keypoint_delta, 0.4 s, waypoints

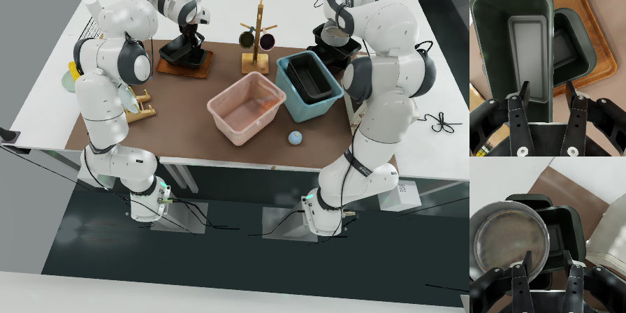R 545 693 974, 35 91 21, 51 0 -86, 46. L -231 788 1006, -21 96 19, 70 28 -65, 50. Camera 951, 1 91 42, 100 -1 0

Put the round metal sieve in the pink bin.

R500500500498500505502500497 L498503497498498501504502495
